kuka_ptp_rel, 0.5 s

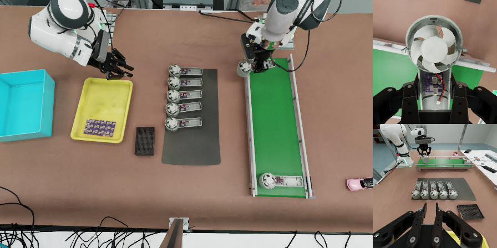R joints 21 -14 3 -150 70 135 -119, 387 -214 238, 1 75 -66, 100 -2 0, 29. L joints -25 -23 -7 -161 -3 138 48, 302 336 162, 0 1 -100, -98 -19 0, 43. Camera 885 23 1039, -32 0 -95, -2 100 1

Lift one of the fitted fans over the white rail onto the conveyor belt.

R: GRIP(29.2)
L: PTP_REL {A1 4.42, A2 2.23, A3 7.93, A4 -6.81, A5 5.76, A6 9.19, A7 10.61}
L: GRIP(2.6)
